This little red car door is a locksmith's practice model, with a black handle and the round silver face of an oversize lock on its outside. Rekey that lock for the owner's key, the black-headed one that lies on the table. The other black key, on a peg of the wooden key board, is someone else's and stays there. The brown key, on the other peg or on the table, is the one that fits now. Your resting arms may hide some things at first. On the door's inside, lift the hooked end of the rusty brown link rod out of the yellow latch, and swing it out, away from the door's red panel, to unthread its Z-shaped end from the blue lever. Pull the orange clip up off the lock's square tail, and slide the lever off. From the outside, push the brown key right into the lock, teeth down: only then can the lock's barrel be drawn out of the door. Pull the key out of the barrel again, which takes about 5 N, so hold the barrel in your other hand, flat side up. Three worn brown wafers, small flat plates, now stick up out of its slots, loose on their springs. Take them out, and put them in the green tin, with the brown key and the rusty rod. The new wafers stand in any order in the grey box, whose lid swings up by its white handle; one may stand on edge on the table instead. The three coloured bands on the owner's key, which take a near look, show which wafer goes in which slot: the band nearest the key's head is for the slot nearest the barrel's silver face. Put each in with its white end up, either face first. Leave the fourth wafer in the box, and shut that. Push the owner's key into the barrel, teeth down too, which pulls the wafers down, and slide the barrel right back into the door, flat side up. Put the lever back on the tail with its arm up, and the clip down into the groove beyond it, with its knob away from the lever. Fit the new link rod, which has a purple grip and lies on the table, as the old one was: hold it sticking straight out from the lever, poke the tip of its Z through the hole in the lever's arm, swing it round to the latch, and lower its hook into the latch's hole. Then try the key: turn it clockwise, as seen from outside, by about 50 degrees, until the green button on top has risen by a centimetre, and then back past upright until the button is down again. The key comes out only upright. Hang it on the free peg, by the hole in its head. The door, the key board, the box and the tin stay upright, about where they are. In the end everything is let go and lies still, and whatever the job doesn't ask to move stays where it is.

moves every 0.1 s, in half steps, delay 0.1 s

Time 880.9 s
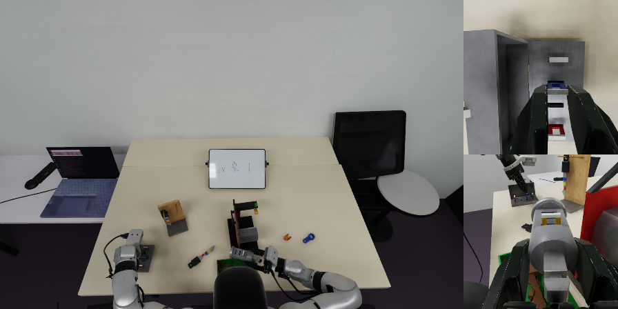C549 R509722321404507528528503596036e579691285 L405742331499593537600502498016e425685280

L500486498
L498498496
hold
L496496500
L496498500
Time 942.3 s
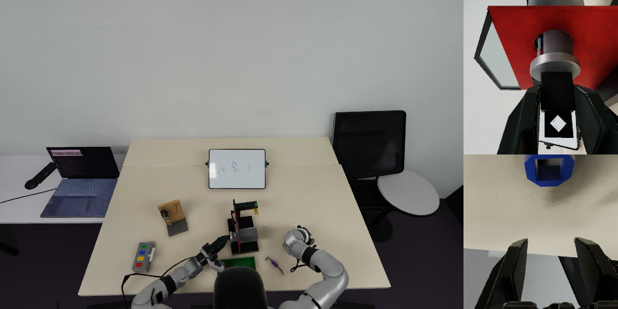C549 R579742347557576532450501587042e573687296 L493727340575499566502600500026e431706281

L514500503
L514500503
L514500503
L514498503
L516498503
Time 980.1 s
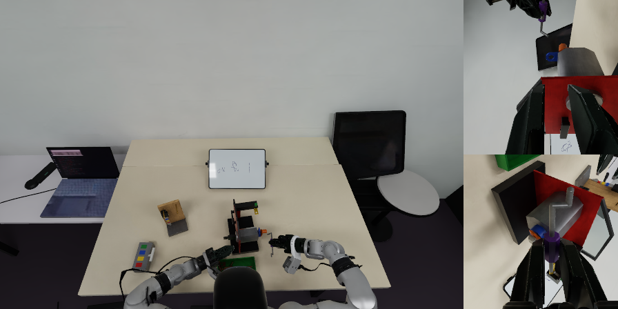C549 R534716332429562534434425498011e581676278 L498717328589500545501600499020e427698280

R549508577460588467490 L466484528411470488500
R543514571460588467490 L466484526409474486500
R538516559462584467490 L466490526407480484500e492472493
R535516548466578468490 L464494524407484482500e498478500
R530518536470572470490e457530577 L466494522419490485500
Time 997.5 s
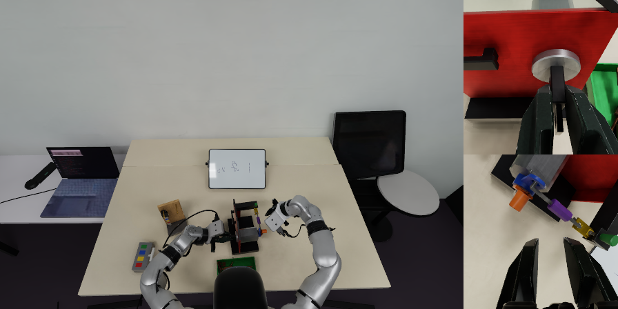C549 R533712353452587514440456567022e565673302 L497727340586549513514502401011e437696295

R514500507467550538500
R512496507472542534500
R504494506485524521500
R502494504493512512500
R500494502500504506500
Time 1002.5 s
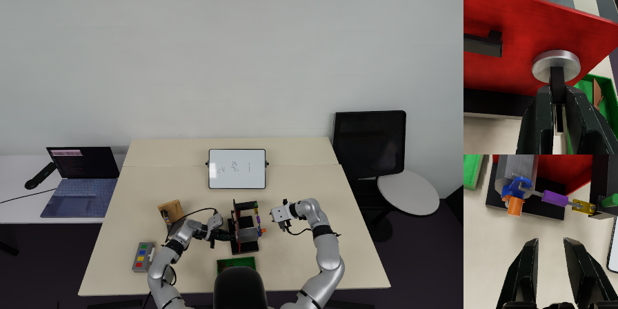C549 R536713354438577515474462589022e567676301 L497727340589546501514474404011e441695299

L502498500556502508490
L504498500536502506490
L504498500518502503490e495514490
L504500500e500514496
L504498500
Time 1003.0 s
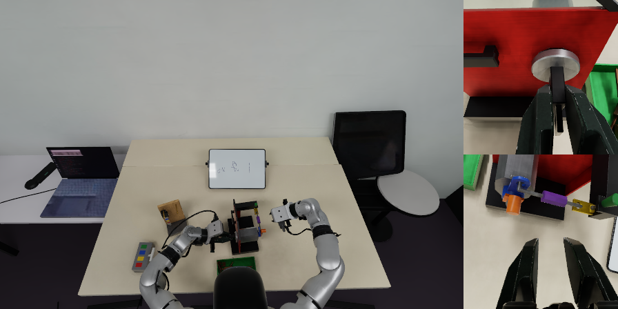C549 R536713354438577515474462589022e567676301 L497727340587548513514501401011e436696294

L504498500
hold
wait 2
L504500500502500500514
L504500498500500500514
L504498500502500498512
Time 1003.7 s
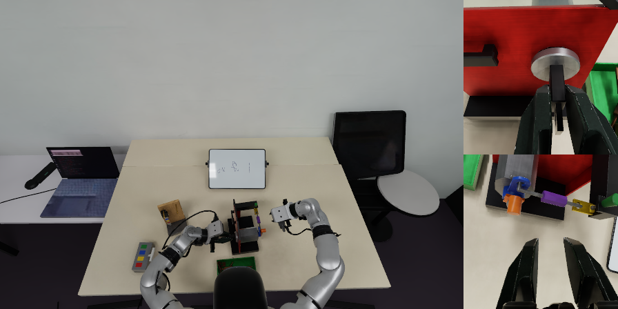C549 R536713354438577515474462589022e567676301 L497728340586549513514501401017e436697294

L504486504504500496500
L504486504504500496500
L502490504
L502492504
L478482501502500498510
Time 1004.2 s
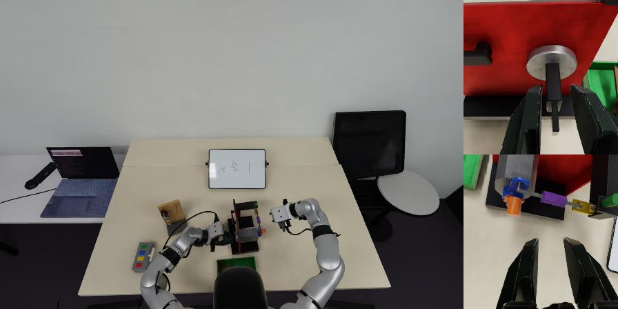C549 R536713354438577515474462589022e567676301 L497728339586549512513501401024e436697294

L456472497502500498510
L441470490510502501512
L441478482518504503507
L449490477545508509500
L460498475571510515500
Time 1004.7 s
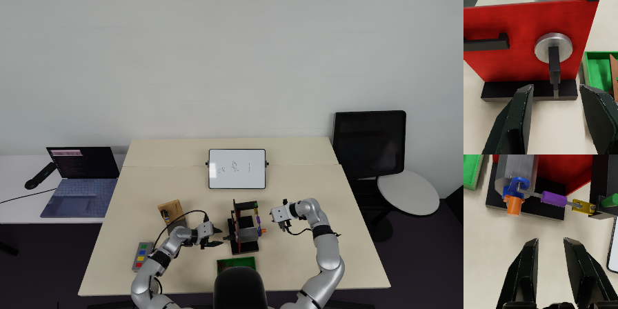C549 R536713354438577515474462589022e567676301 L487723338586548517514510401039e431694288

L479498479591510516500
L497492482597510515500
L513492487597508513500
L519496489593504512500
L519500491580500509500
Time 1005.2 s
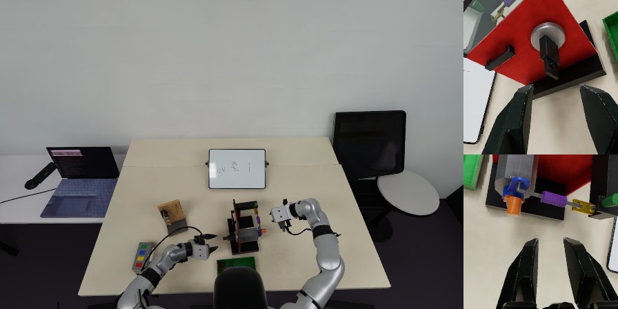C549 R536713354438577515474462589022e567676301 L483724335582538542506568427039e425695277

L515502493566498508500e502532476
L514506497552498507500e505534482
L510506501546496507500
L508508503543494509500
L508514499540494507500
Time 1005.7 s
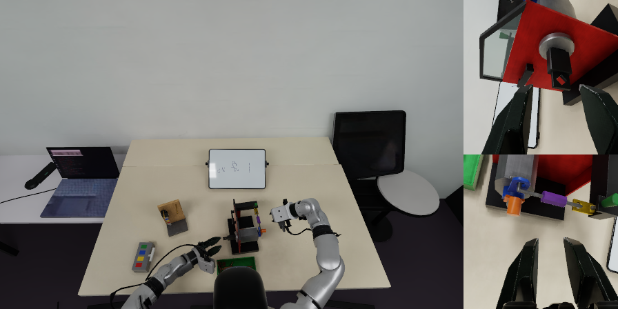C549 R536713354438577515474462589022e567676301 L486723335580519557503593464039e426701273

L510516497540494507500
L510520497540494507500
L508524497538494509500
L506526498536494508500
L502524496522496507500
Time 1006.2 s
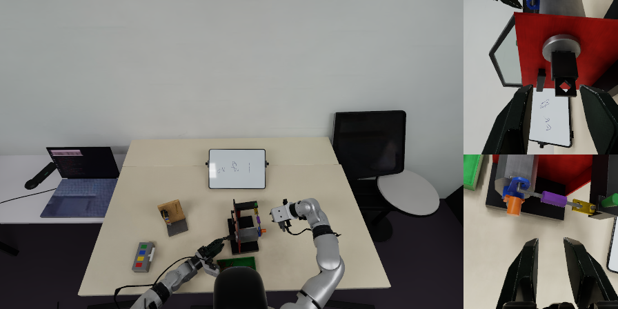C549 R536713354438577515474462589022e567676301 L489724335577502564502600495039e428707272

L500520494508498505500
L499516492
L501514492
L501514492
L501514492
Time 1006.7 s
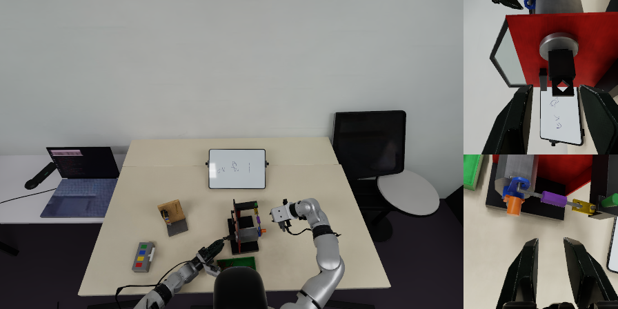C549 R536713354438577515474462589022e567676301 L489726336576498565500600503039e429709272

L500510494
L500506496
L500504498
hold
hold
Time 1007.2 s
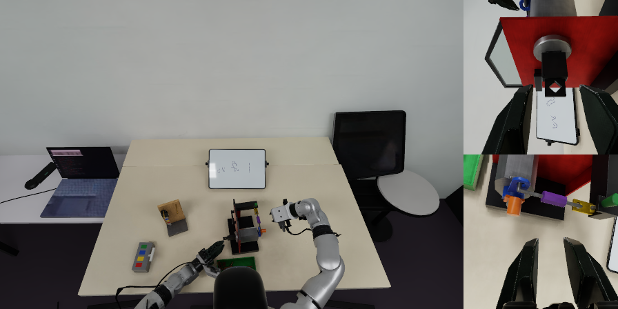C549 R536713354438577515474462589022e567676301 L489727335576499565500600501039e429709272

hold
L510500507
L517500513
L521500519
L521500519
L521502519500500500500
L521502519
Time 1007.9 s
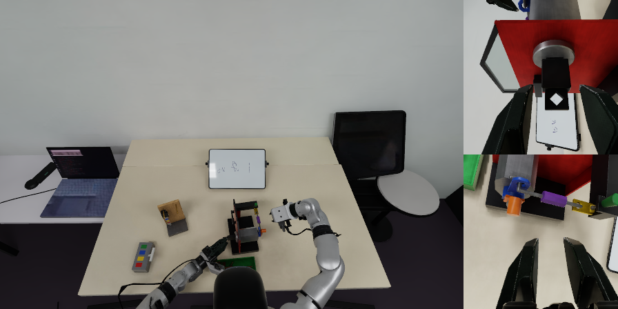C549 R536713354438577515474462589022e567676301 L493727338576499565501600501039e432712274

L521502521
L521500521498498500500
L513500513
L506500506
L502498502502500502461
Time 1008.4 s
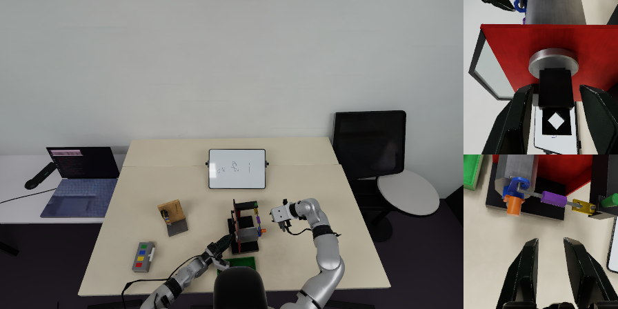C549 R536713354438577515474462589022e567676301 L497728341576499566502600500039e435714278

L502498502502500502461
L502498502500502502475
L502498502500502500475
L502498500500500500475
hold
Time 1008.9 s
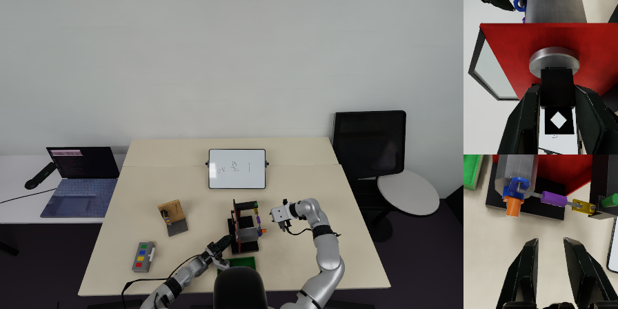C549 R536713354438577515474462589022e567676301 L497727341576499565501600500026e435714278

hold
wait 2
L494500500
L488500497
L484500497
L480500499
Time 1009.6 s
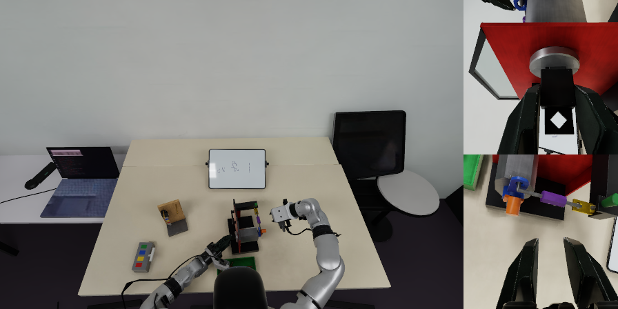C549 R536713354438577515474462589022e567676301 L496727341575499566501600501026e435714278

L482500499
L480502503500496502490
L476502504500494502490
L478502507500494502490
L478502507
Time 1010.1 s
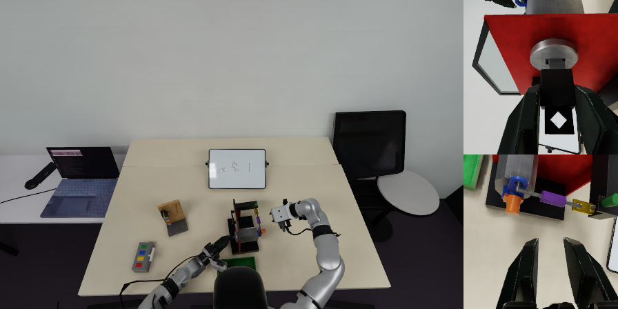C549 R536713354438577515474462589022e567676301 L494727341575499566500600501026e433713277

L476502506
L476502506
L482502505
L486502505
L487502507
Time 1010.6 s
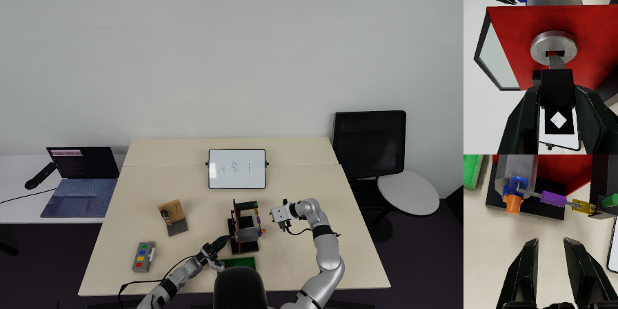C549 R536713354438577515474462589022e567676301 L492727341575499566500600501026e432712276

L487502507
L488502505
L490502505
L492502505
L494502506
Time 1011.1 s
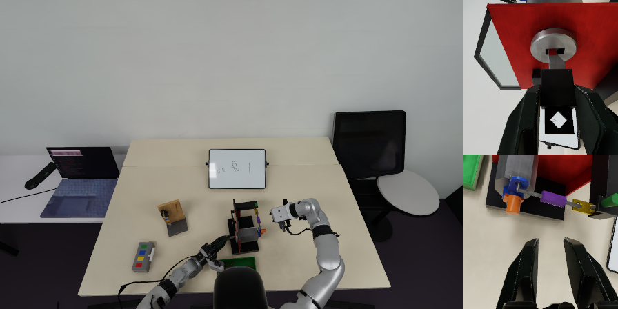C549 R536713354438577515474462589022e567676301 L492727341575499566501600501026e432711276

L494502506
L494502506
L496502504
L498500504
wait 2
L492500501502498498490
L486500499
L484500499
L484500499
L486500497
L486500497
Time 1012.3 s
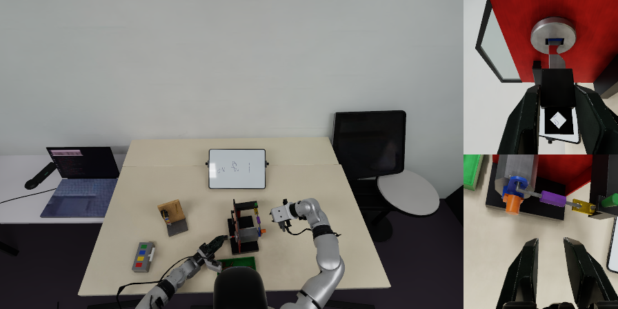C549 R536713354438577515474462589022e567676301 L489727341574498567501600502026e431711275

L484500497500498500490
L482500497500496500490
L484500497
L484502497
L484502497
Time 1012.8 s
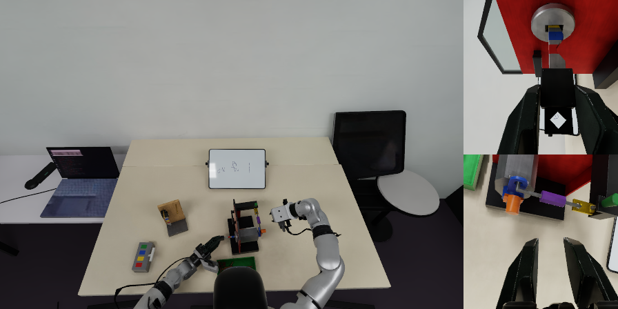C549 R536713354438577515474462589022e567676301 L485727340573498568501600502026e430710274

L486502495
L488500493
L488500493498500498490
L490500493
L496502494
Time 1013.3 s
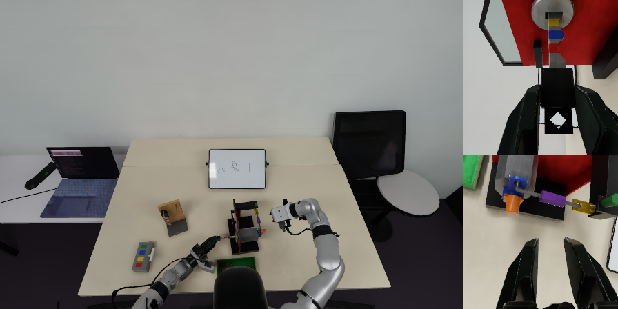C549 R536713354438577515474462589022e567676301 L481727340572498570500600502026e429708273

L500502494
L504500494
L504500494
L504500496
L504500496
L504500496
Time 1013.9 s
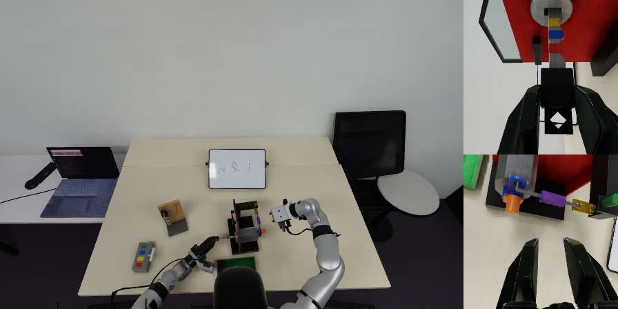C549 R536713354438577515474462589022e567676301 L480727340571499570500600502026e429708272

L504500496
L504500496
L504500496
L504500496
L504500496
L504500498
L504500498
L504500498
L504500498
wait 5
L482500497
L464500494
L450500493
L448498493
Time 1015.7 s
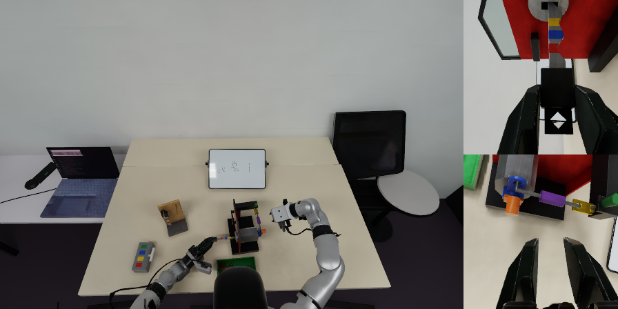C549 R536713354438577515474462589022e567676301 L477728339572500570500600501026e428706272

L446492500495498520490
L443488506489494543490
L445480510483492567490
L451470513483492573490
L449464517483490579490
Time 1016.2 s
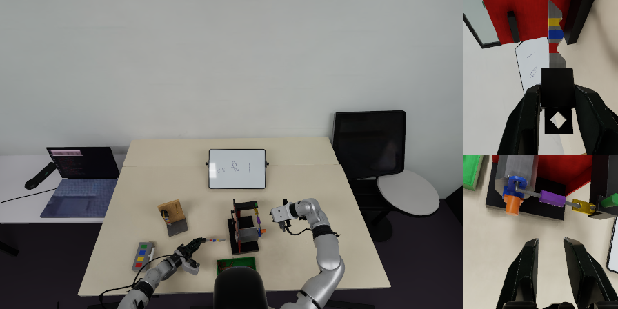C549 R536713354438577515474462589022e567676301 L465728339566527570470595492026e423695270

L451464519483490579490
L450466521483490581490
L448468523480488583490
L446472524478488585490
L444474528478488585490
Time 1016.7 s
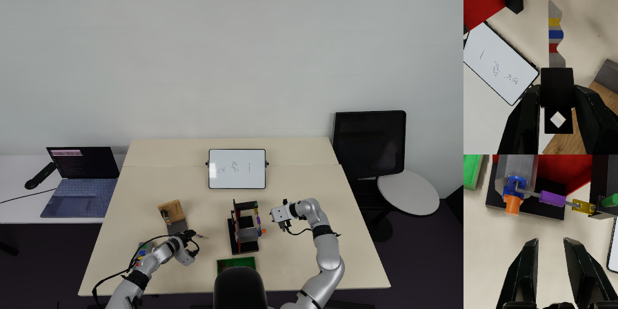C549 R536713354438577515474462589022e567676301 L456721343532568566422559478026e423683273

L444486528479488581490
L438490530479486579490
L446496530484488561490
L452498535489490543490
L457504537494490524490
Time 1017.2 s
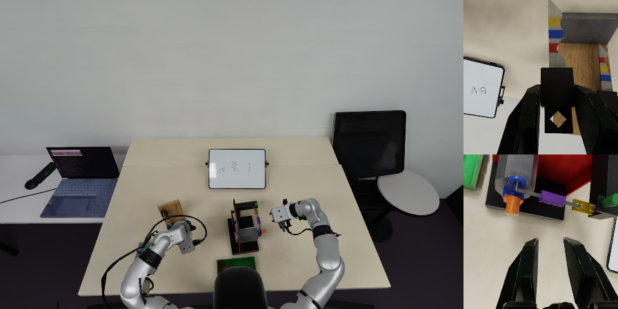C549 R536713354438577515474462589022e567676301 L449717350489582557405508470026e429683287

L467502542499494512490
L476500528502496504490
L485494515
L491492507
L494490506
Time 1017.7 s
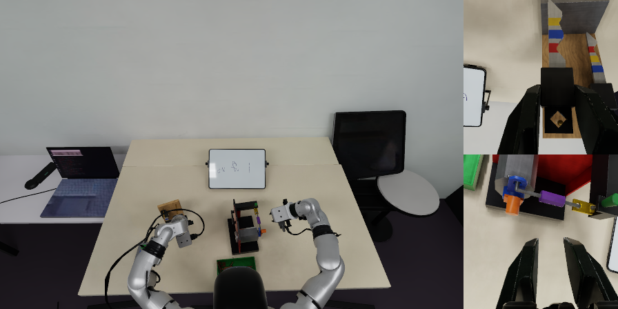C549 R536713354438577515474462589022e567676301 L444719355481582554405500468026e432683292

L496490506
L496490506
L496490504
L498492504
L498496502
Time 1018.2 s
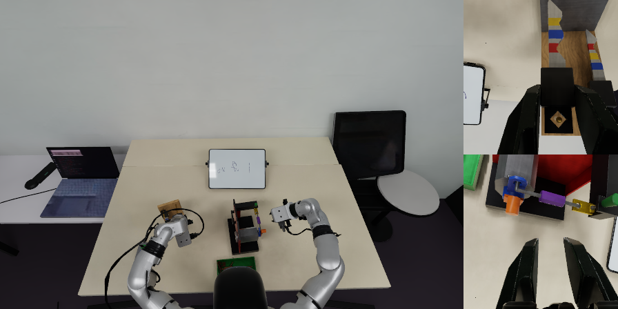C549 R536713354438577515474462589022e567676301 L443718356481582555405500467026e432683292

hold
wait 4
L498500506
L493502512504498500490
L491504515
L495506516506500502490
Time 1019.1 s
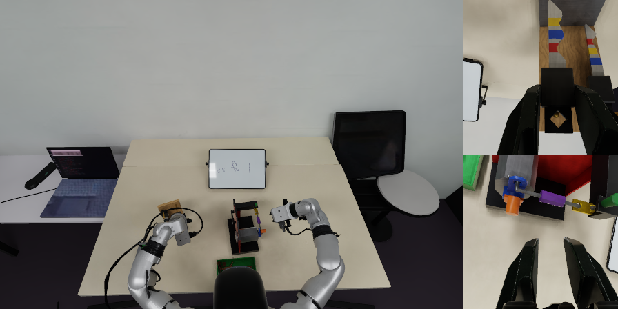C549 R536713354438577515474462589022e567676301 L442717357481580556406501466026e432683292

L497508510
L500506504
L502508500
L502508500
L502508498
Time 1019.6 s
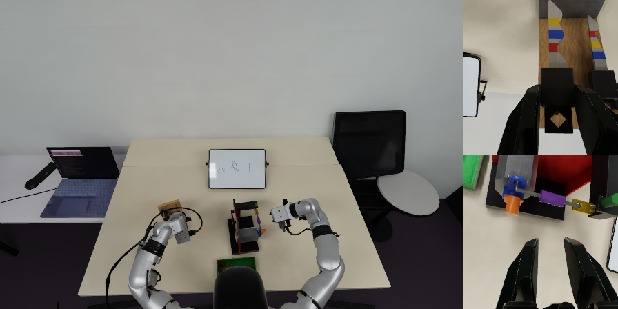C549 R536713354438577515474462589022e567676301 L441717359480579558406501466026e433683293

L502508498
L502506498
L500504500
hold
hold
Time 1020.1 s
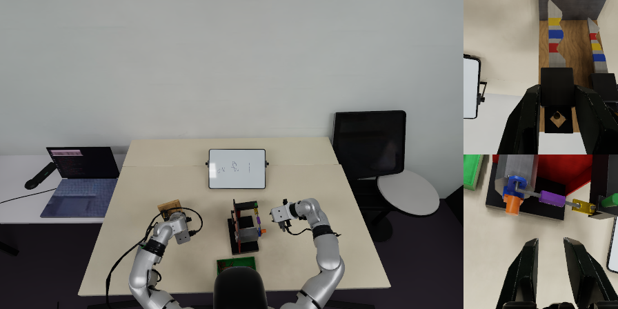C549 R536713354438577515474462589022e567676301 L442718359480579558406500466026e433683293

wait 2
L500502502
L498502506
L495502508
L495500510
L497496512
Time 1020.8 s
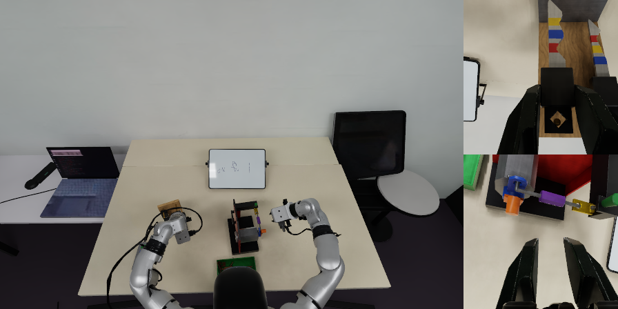C549 R536713354438577515474462589022e567676301 L441719360480579557406500466026e433684294

L495498512
L495498514
L493498516
L495498514
L495498514
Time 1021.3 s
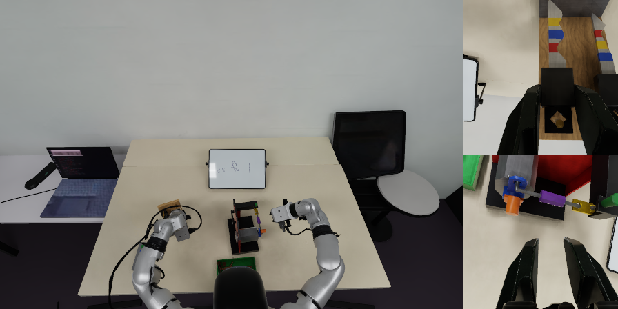C549 R536713354438577515474462589022e567676301 L440719362480579557406500466026e435683295

L495498516
L495498512
L495496508
L498494504
L500494502
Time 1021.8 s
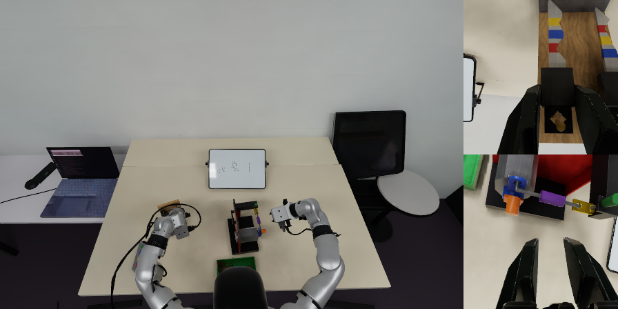C549 R536713354438577515474462589022e567676301 L440720364480579557406501466026e436683297

L500496502
L502496502
L500496502
hold
hold
hold
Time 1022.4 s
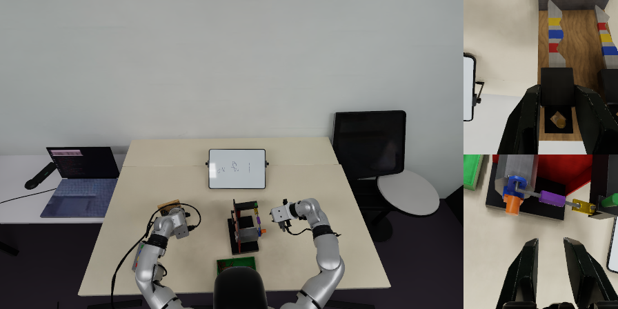C549 R536713354438577515474462589022e567676301 L440719365480579558406500467026e437683297

hold
L498502504
L497504508
L497504508502498500514
L498504504500500500511
L498502502500500500509
L500504498
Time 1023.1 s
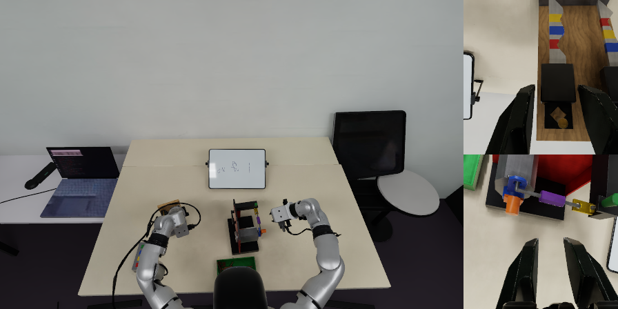C549 R536713354438577515474462589022e567676301 L439719366479579558406501466036e437683298

L502504498
hold
L505502488
L510504477
L514500465
L519494463
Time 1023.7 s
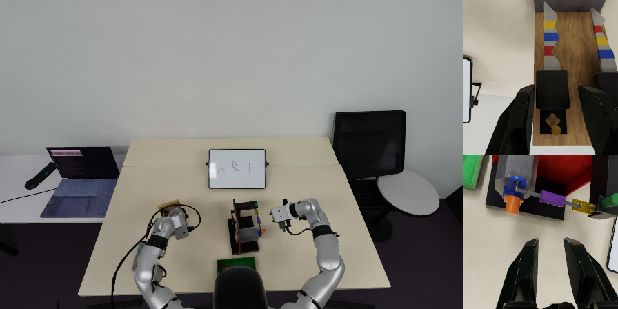C549 R536713354438577515474462589022e567676301 L439720363478579557406499466036e435683296

L523488455
L528486448
L530484444
L532482444
L522488465
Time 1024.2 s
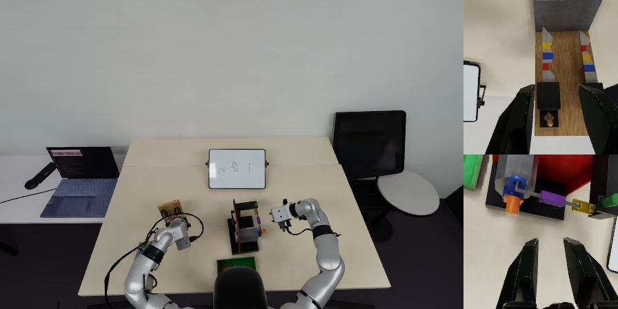C549 R536713354438577515474462589022e567676301 L443719353478579558406499466036e430684289

L511492483
L504498496
hold
hold
hold
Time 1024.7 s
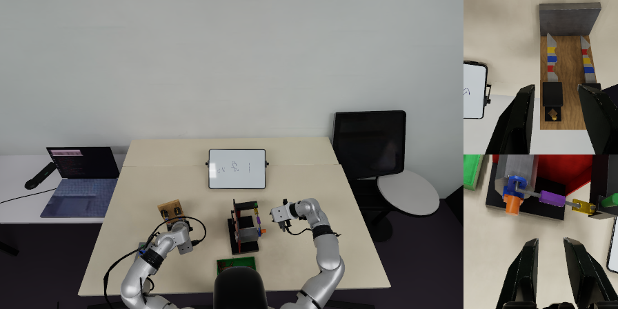C549 R536713354438577515474462589022e567676301 L445717350479579558406500467036e429683287

hold
hold
hold
hold
hold
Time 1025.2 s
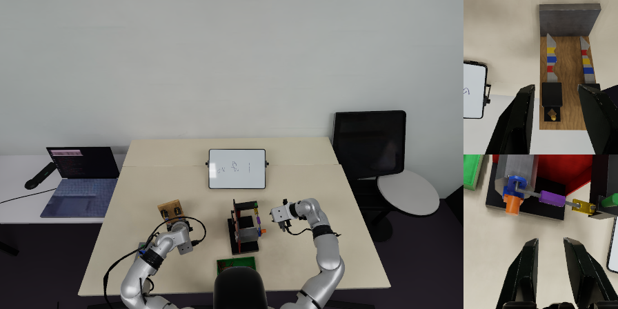C549 R536713354438577515474462589022e567676301 L445717350479579558406500466036e428684287

hold
hold
hold
hold
hold
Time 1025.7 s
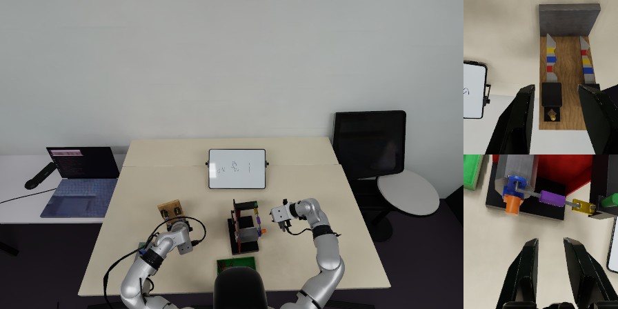C549 R536713354438577515474462589022e567676301 L445717350479579558406500466036e428684287

done
